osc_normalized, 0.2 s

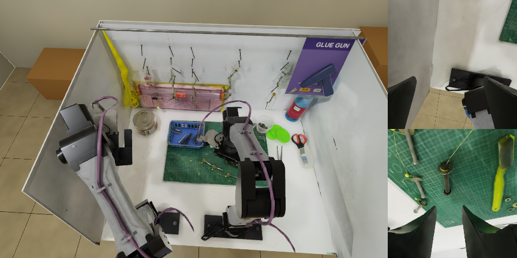R 243 -160 63, 0 -1 -100, 93 -38 1, 32. L 141 250 254, 39 16 -91, 17 -98 -10, 87. Camera -85 -14 863, 50 3 -87, 6 -100 0

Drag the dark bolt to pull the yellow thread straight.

[-0.004, -0.001, -0.073, -0.003, 0.008, 0.014, 0.22, 0.000, 0.000, 0.000, 0.000, 0.000, 0.000, -1.00]
